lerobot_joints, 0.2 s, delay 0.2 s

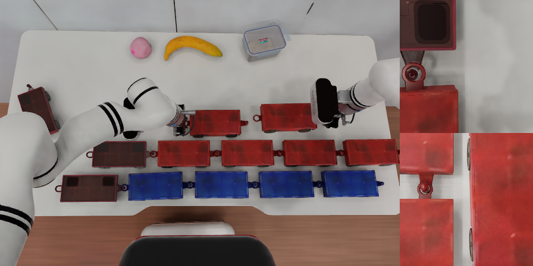R joints 44 74 -128 -52 -101 -69 97, 395 -379 94, 9 -1 -100, 100 1 9, 13. L joints -71 -110 143 48 110 55 36, 394 9 45, 16 -18 -97, 99 -1 16, 21. Camera 149 -8 858, 25 -3 -97, -2 -100 3
{"right_j1.pos": 44.1, "right_j2.pos": 74.2, "right_j3.pos": -127.7, "right_j4.pos": -51.6, "right_j5.pos": -101.0, "right_j6.pos": -69.5, "right_j7.pos": 97.0, "right_grip.pos": 20, "left_j1.pos": -71.1, "left_j2.pos": -109.7, "left_j3.pos": 142.8, "left_j4.pos": 47.7, "left_j5.pos": 109.6, "left_j6.pos": 55.2, "left_j7.pos": 36.1, "left_grip.pos": 32}

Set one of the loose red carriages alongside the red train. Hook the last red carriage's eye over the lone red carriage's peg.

{"right_j1.pos": 44.1, "right_j2.pos": 74.2, "right_j3.pos": -127.7, "right_j4.pos": -51.6, "right_j5.pos": -101.0, "right_j6.pos": -69.5, "right_j7.pos": 97.0, "right_grip.pos": 0, "left_j1.pos": -71.3, "left_j2.pos": -111.2, "left_j3.pos": 142.8, "left_j4.pos": 45.6, "left_j5.pos": 109.7, "left_j6.pos": 54.0, "left_j7.pos": 37.0, "left_grip.pos": 0}
